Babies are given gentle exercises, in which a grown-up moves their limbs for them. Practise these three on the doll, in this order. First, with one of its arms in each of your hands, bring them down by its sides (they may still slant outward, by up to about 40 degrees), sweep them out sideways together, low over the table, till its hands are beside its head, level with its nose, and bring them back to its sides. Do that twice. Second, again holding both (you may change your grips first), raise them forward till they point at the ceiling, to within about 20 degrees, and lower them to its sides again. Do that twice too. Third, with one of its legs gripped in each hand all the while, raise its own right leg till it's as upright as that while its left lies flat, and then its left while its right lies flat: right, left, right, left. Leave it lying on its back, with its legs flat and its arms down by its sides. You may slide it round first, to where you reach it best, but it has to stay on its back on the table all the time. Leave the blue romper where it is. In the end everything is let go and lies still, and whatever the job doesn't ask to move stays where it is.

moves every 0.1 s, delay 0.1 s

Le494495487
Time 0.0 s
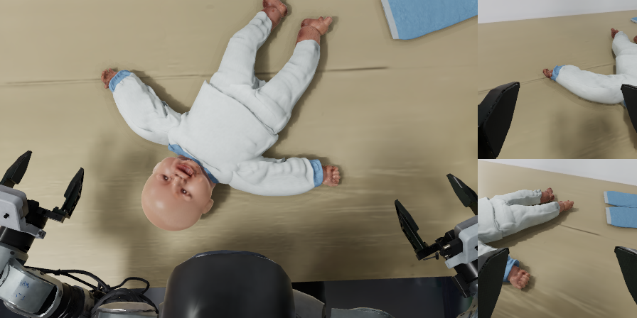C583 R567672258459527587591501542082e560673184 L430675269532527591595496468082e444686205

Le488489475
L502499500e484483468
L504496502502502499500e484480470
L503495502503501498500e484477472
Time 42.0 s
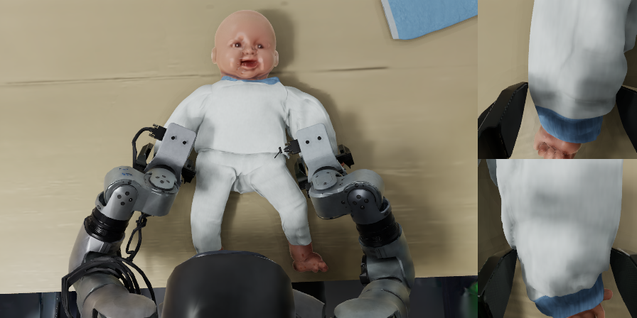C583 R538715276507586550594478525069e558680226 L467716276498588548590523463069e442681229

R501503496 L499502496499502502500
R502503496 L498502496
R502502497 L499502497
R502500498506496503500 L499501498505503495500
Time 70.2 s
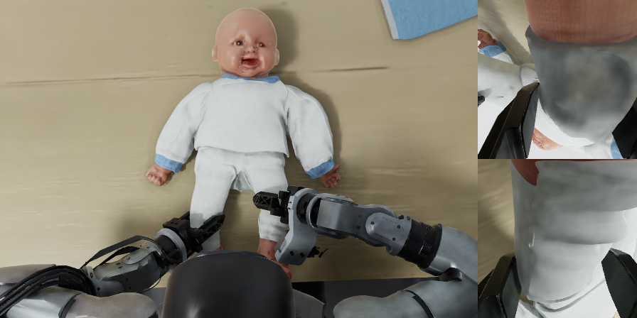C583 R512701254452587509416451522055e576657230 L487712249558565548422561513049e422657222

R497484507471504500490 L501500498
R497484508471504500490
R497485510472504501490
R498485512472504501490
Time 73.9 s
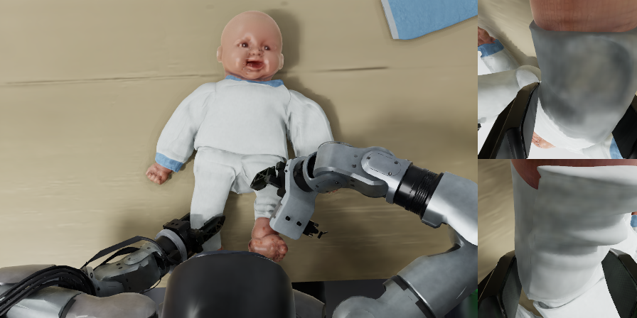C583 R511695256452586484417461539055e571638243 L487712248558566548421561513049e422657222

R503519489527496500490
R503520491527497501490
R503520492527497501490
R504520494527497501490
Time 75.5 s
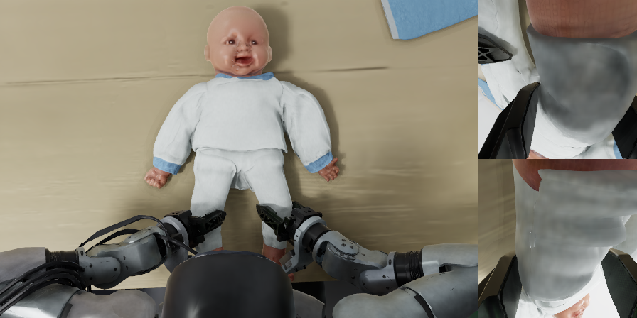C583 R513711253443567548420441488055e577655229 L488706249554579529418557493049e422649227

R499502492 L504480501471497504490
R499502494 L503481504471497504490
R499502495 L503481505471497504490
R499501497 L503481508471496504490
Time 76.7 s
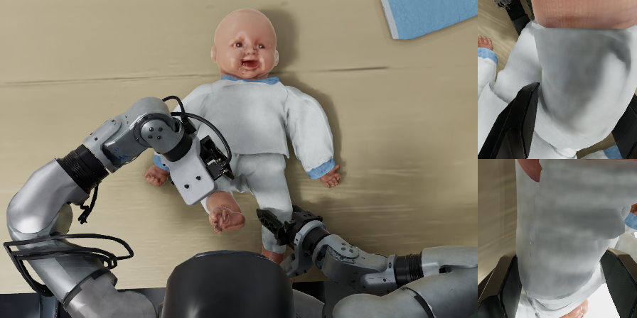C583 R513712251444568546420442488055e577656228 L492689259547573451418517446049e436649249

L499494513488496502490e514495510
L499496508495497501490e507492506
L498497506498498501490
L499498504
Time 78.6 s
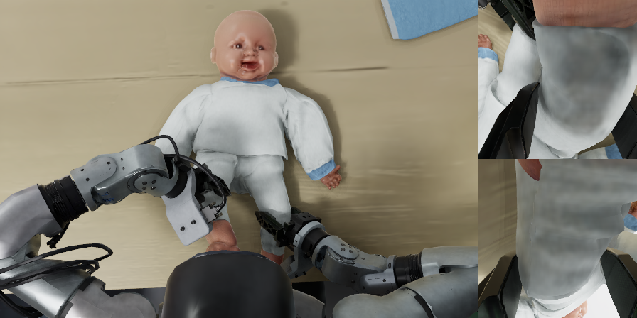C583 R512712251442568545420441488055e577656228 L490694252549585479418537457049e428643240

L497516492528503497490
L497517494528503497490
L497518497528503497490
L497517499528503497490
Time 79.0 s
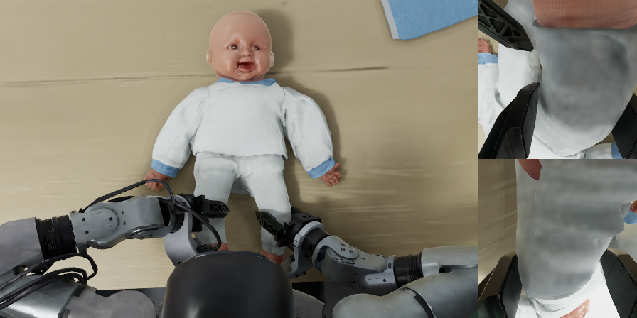C583 R513712251443568545420441488055e577656228 L489700247551586504418550474049e424644232

L497517501528503496490
L496517503529503496490
L496518505529502496490
L497517507529502496490
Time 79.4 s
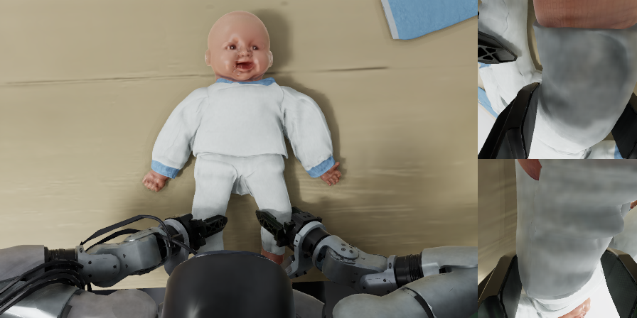C583 R513711251443568546420441488055e577656228 L488707245555579528419559493049e422649227

L496514509524502497490
L496511509520502497490
R499497500495501500490 L497505507513501499490
R499493499490501499490 L498502506507499499490
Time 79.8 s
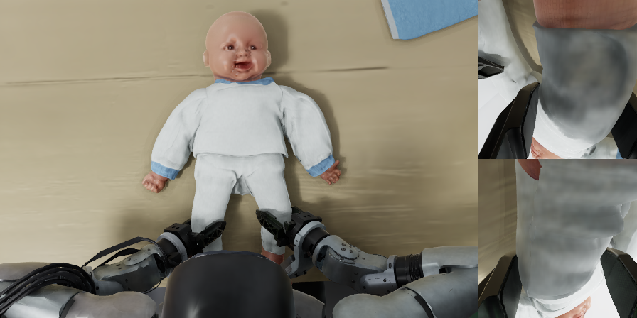C583 R513711251443568546420441488055e577655229 L488712245559568544422562510049e422656223

R498488498482502498490 L498500504503499501490
R496485498477502498490 L498500504
R495483498473503498490 L497500503
R495483499472504498490 L498501502
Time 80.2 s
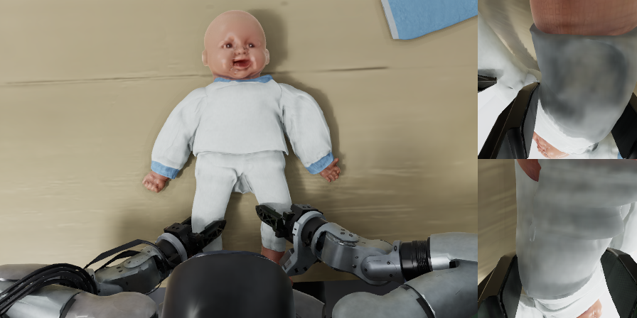C583 R513707252447578533418443501055e577648233 L488712246559566546422562512049e422657223

R496483500471504499490 L498501502
R496483501471504499490 L498501502
R496483503471504500490
R496483505470504500490 L498501501
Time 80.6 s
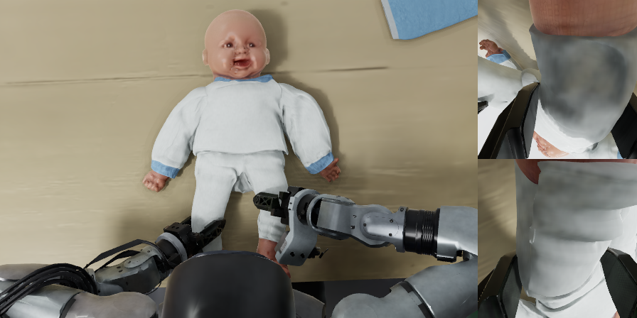C583 R512701254451587509416450522055e575640238 L488712247559566547422561513049e422657223

R495483508470504500490
R496483509471504500490
R497484512472504500490e485510518
R497485514472504500490e483513519
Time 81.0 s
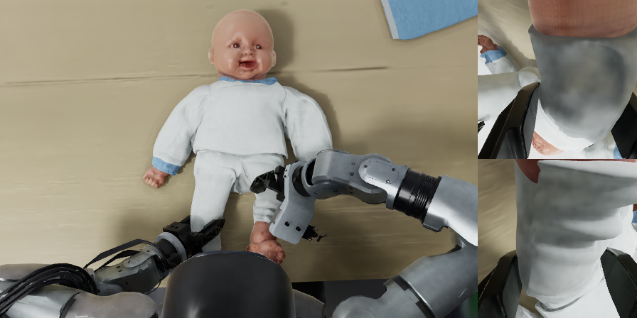C583 R510696256453586482416463540055e570638244 L487713247558566547421561513049e422657223

R498485518473504501490
R499486519473504501490
R500488519475504501490
R500490519477504501490
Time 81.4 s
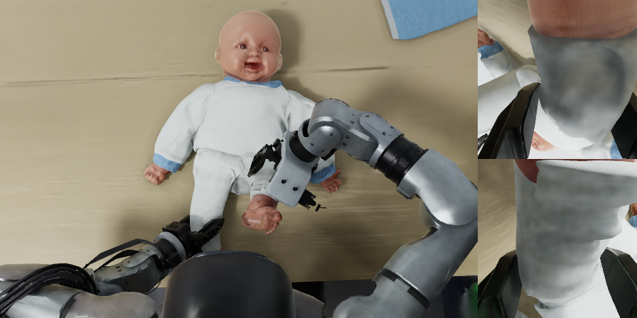C583 R509692261453576456418480553055e563643251 L487713247558566548421561512049e422657223

R500492516484503501490
R500494513489503501490
R500496508495502500490
R500496506
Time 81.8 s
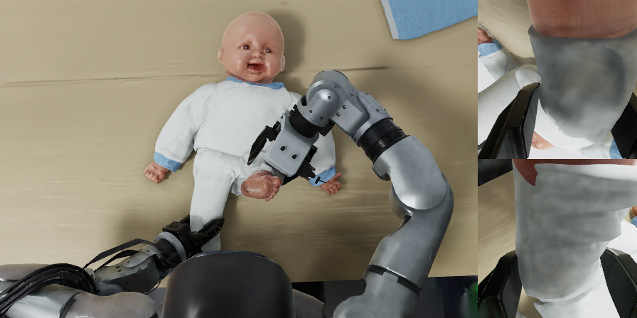C583 R510690265452566442419492558055e556647254 L487713247558566548421561512049e422657223

R499497504
R498497503
R498497503
R498497503
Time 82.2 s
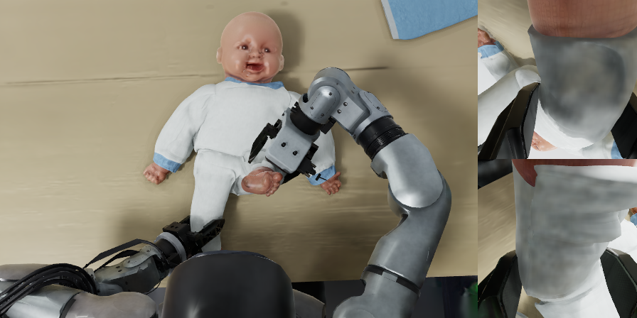C583 R510690265452565442420493559055e555647255 L487713247559566547422561513049e422657223

R498497503
R498497502
R498498502
R498498502
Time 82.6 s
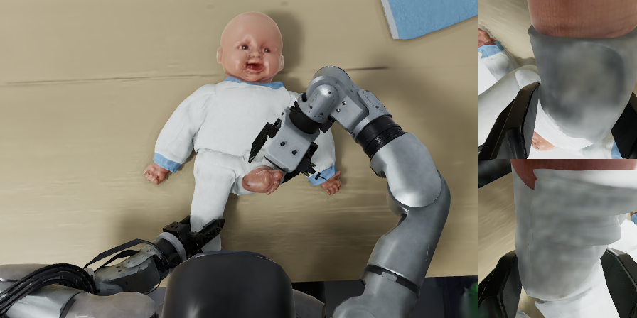C583 R510690265452566442419493558055e555647255 L487712247559566547422561513049e422657223

R498498501
R499498501
R498498501
R499499501
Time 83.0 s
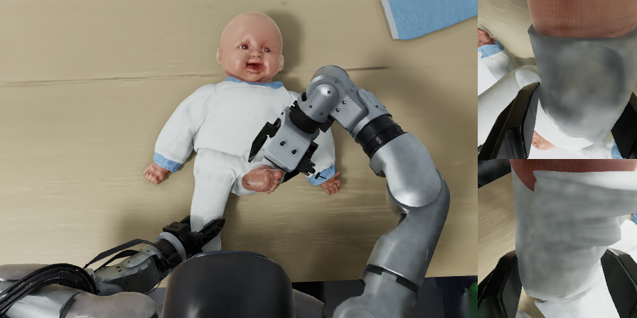C583 R510690265453566442419493558055e555647255 L487712247559566547422561513049e422657223

hold
hold
hold
hold
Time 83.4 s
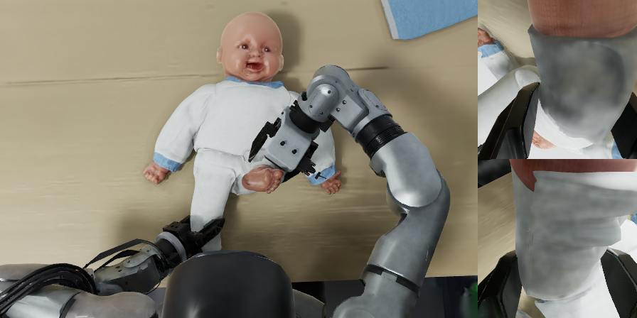C583 R510690266453566442419493558055e555646255 L487712247559566548422561513049e422657223

hold
R499500497505500501490
R499502494510499501490
R499505488517498500490
R499507485523497499490
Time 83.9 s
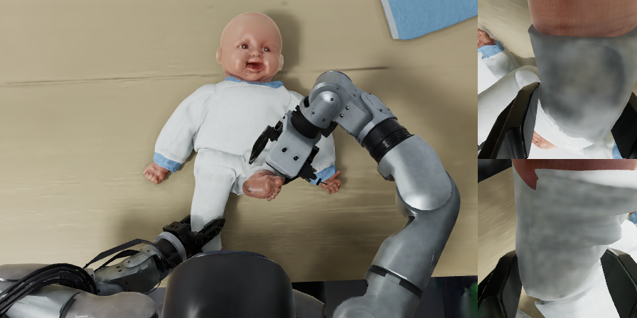C583 R510690264452569447419488558055e559644253 L487712247559566548422561513049e422657223

R499510482526496499490
R499512482527494499490 L500501500501500499490
R499514483528495500490
R500516484528495500490
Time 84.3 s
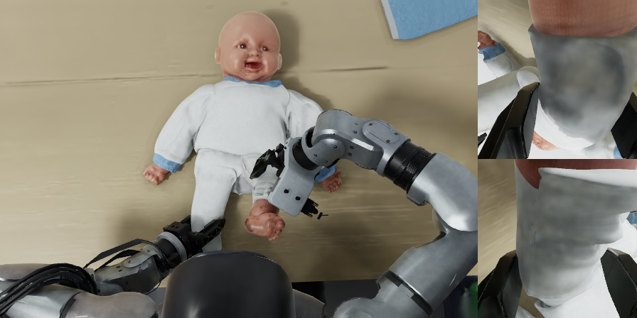C583 R510693259453582468418471549055e567638248 L488712247559565547422561514049e422657223

R500518486528496500490
R501519488528496500490
R501520489528497501490
R502520491529497501490
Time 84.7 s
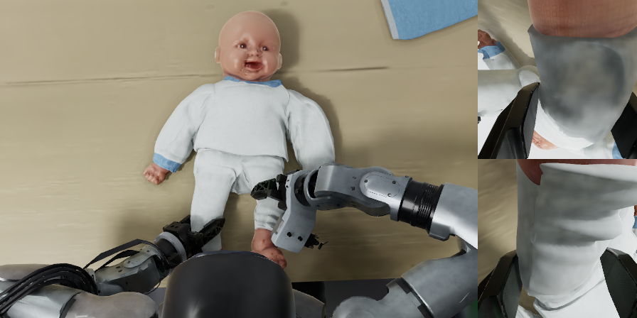C583 R511698254451587494417455532055e573637241 L487713247559565548422561513049e422657223

R503520494529497501490 L500500500
R504519496529497501490 L500500500501500500490
R504519498529498502490
R504519499529498502490e506535479
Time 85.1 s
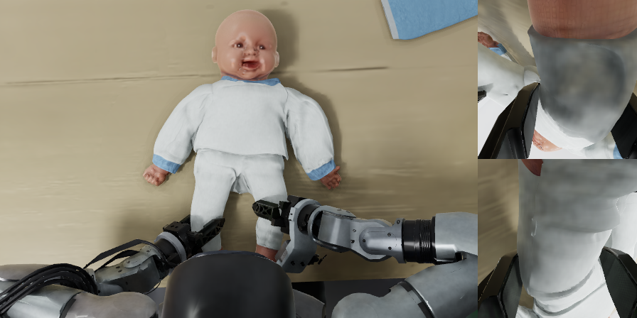C583 R511705251447583520418445513055e576643236 L488713247559564548422561514048e422657223

R504517500528498502490e504534478 L500501501
R504516501526497501490
R503511501520498501490 L500501500
R501507499514499501490 L500500500
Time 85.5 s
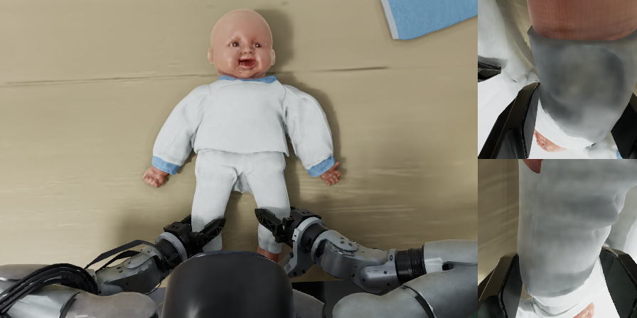C583 R512711251443571542420441492055e577654230 L488712247560564549422561514048e422658223

R500502498507499500517 L500500500501500500524
R500501496502500500517 L500500499501500500524
R500501494499500500514 L501500499501501500519
R498501492 L503498500
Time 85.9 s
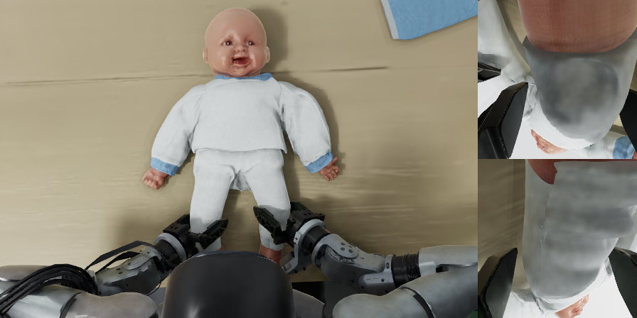C583 R513712253444566550420442486070e577657229 L487713247558565549421560513069e422658222

R498501492 L503498500
R498501492 L503498500
R498500494 L503499500
R504492496 L497491499
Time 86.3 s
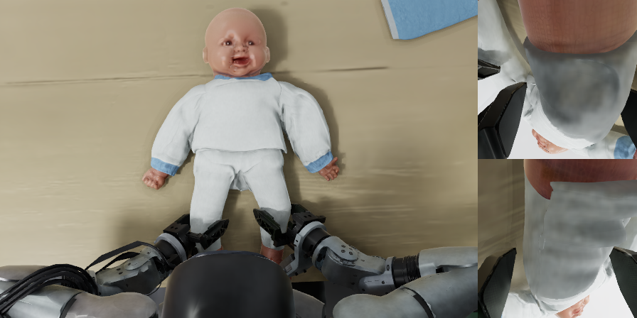C583 R513712252444567549420442487071e577656228 L487713247558565550421560514070e422657222

R510484498 L490483499
R519475499 L483473501
R523472499 L483466503500501495500
R523474499 L483469503500501495500
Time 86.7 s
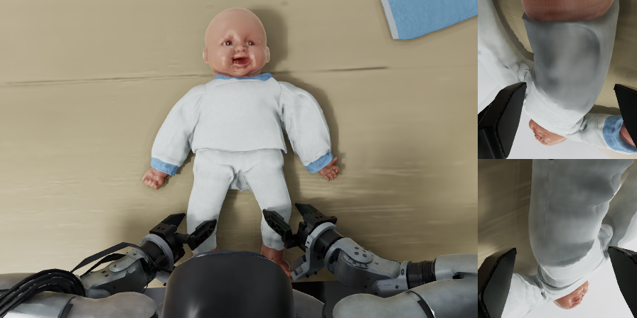C583 R519706252444566550419443486071e580648226 L480709247555567550419557513071e421648220

R519478499498499502500 L486473501499502495500
R512486498498499502500 L493480501499502495500
R508492498 L497485502500502495500
R503497498 L504491501500502495500
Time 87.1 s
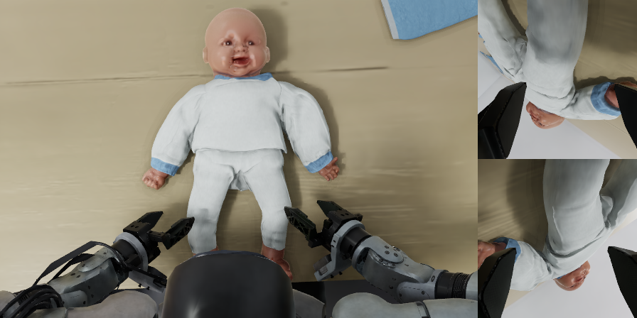C583 R526699252444566549420442486071e581635220 L472701248556567549419558512071e421634214

R503499500 L504494501501502497500
L504495501502501498500
L504495502502501498500
R502500501 L504495502502501498500
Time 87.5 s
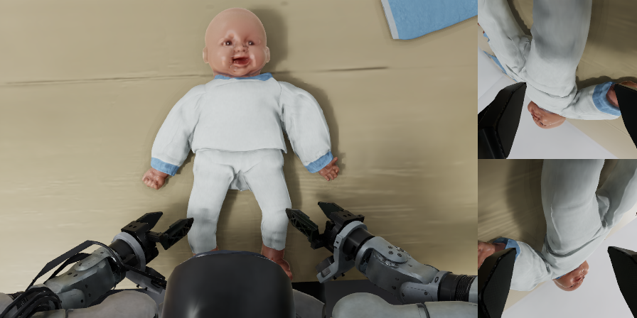C583 R526698252443566548420441486071e581633219 L472700248557567548420559512071e422632213

R502500502 L504496501
L503497501
L502498501
L501498501
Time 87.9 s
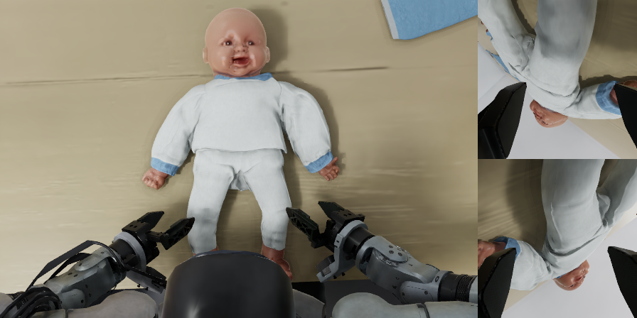C583 R527698252443566548420441486071e581633219 L473700248558565549421560513071e422632213

hold
hold
hold
hold
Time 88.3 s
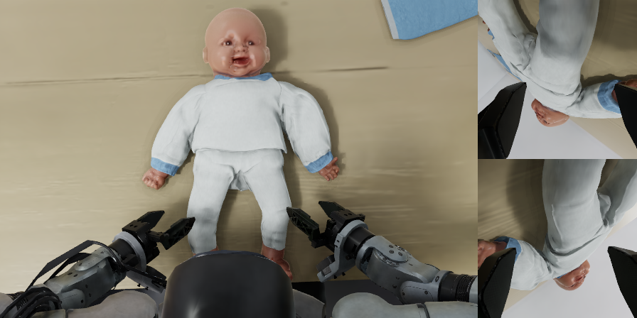C583 R527698252443566548420441487071e581633219 L473699248558565549421560514071e422632213

hold
hold
hold
hold
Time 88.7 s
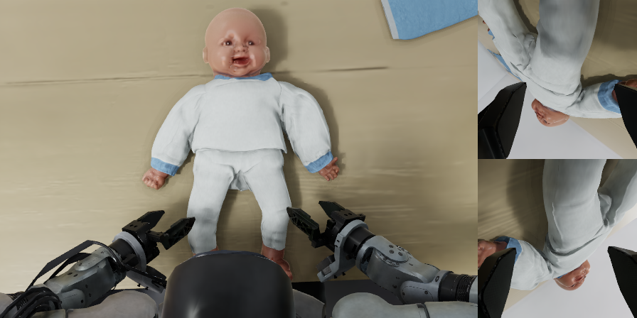C583 R527698252443566548420441487071e581633219 L473699248558565549421560514071e422632213

hold
hold
hold
hold
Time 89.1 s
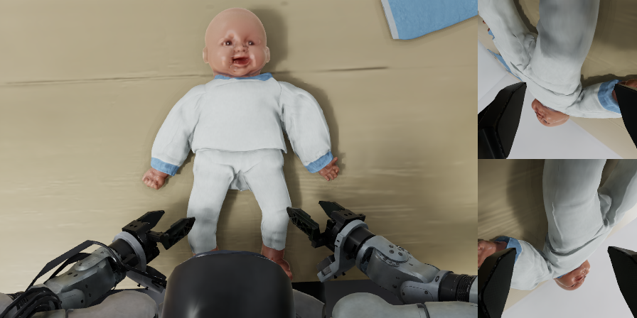C583 R527698252443566548420441487071e581633219 L473699248558565549421560514071e422632213

done
